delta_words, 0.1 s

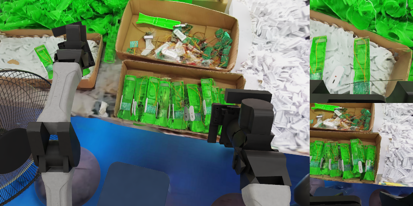R 206 661 276, 6 67 74, 100 -1 -6, 74. L -251 798 582, -28 70 66, 92 1 39, 42. Camera 891, 2 88 47, 100 -2 0

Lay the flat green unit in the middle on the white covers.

R right 0 tipaway 0 L up 14 away 1 tipaway 1 tipleft 1 close 1
